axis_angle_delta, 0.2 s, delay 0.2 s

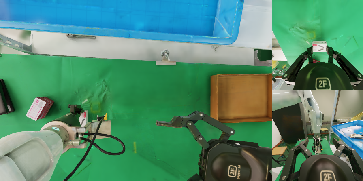R 361 -54 397, 16 98 -11, 99 -16 -2, 97. L 364 123 49, -1 0 -100, -100 4 1, 52. Camera 467 -11 679, -1 -9 -100, -2 -100 9

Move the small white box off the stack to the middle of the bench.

left position: -0.3 -1.0 -1.3; rotation: 0.00 0.00 1.00 0.9; gripper: 4.7
